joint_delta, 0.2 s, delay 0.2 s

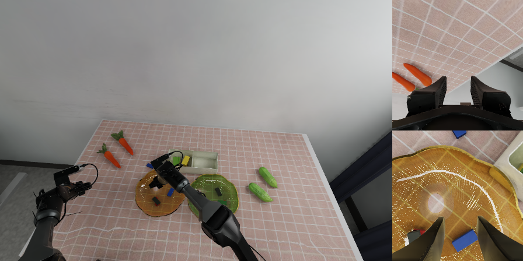R joints 50 139 -132 -7 67 11, 386 122 74, 29 19 -94, 64 -77 4, 36. L joints 35 75 -45 -7 30 8, 281 468 142, 50 28 -82, -50 86 -1, 36. Camera -41 -44 903, 68 3 -73, 7 -100 3

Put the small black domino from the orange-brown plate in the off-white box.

R538483556537510456499
